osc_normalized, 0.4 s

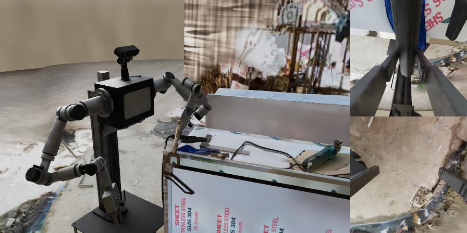R 405 -402 -145, 33 1 -95, 62 -76 21, 92. L 358 143 96, -28 -11 -95, 38 -92 0, 26. Base. Camera 1305 -1207 819, -55 76 -34, 81 59 0

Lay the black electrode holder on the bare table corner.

[0.000, 0.000, 0.000, 0.000, 0.000, 0.000, -1.00, -0.123, -0.029, 0.240, -0.002, -0.003, -0.018, 1.00, 0.000, 0.000, 0.000]
